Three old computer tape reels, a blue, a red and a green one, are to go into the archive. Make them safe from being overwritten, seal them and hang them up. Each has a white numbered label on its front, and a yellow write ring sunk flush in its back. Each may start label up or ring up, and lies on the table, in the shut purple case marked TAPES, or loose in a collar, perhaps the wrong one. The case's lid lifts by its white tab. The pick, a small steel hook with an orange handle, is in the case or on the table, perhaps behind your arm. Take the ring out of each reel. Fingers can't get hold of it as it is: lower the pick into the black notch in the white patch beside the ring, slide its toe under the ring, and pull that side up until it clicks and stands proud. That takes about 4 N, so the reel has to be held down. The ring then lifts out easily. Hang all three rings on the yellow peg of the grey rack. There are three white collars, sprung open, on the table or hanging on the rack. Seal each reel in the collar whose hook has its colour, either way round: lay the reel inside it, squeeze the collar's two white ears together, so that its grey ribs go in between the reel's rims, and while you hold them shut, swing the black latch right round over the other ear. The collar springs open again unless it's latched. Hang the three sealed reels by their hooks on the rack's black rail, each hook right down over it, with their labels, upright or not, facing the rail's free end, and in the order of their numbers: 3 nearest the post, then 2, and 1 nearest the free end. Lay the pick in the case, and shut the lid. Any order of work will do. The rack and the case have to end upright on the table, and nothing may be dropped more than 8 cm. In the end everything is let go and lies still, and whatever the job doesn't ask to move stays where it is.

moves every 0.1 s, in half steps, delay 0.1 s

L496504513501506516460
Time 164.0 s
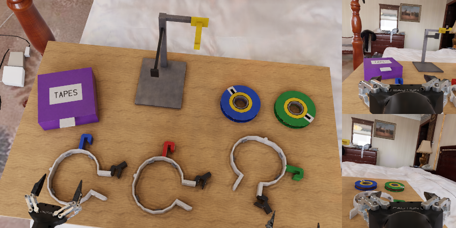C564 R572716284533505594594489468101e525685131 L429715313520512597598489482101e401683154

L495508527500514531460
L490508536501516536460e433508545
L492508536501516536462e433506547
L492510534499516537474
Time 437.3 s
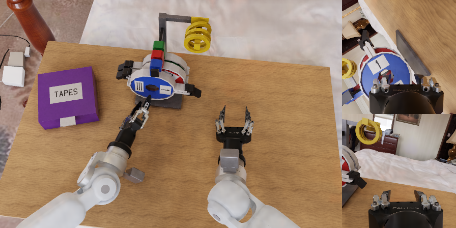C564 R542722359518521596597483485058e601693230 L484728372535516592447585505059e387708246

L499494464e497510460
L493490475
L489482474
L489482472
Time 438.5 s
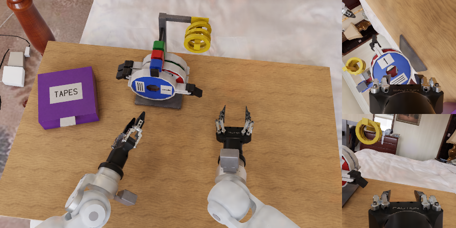C564 R542722359518521596597483485058e601693230 L480723357535516592447585505059e381707232

hold
L500496502
hold
hold
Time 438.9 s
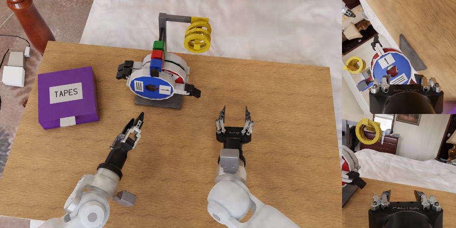C564 R542722359518521596597483485058e601693230 L480723356535516592447585505059e382708230

hold
hold
hold
hold
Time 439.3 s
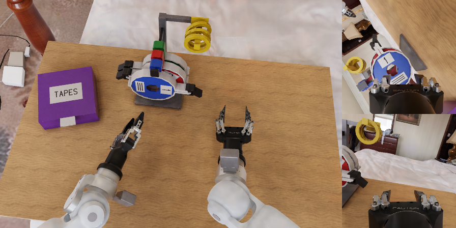C564 R542722359518521596597483485058e601693230 L480723356535516592447585505059e382708230

hold
hold
hold
hold
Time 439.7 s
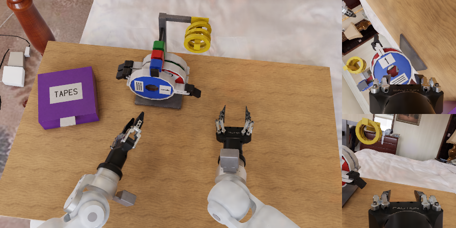C564 R542722359518521596597483485058e601693230 L480723356535516592447585505059e382708230

hold
hold
hold
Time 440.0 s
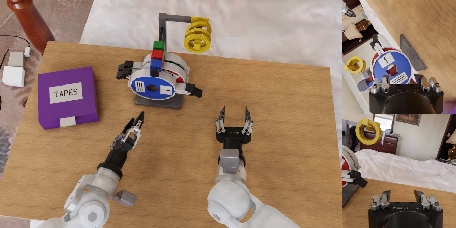C564 R542722359518521596597483485058e601693230 L480723356535516592447585505059e382708230

hold
hold
hold
hold
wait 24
done
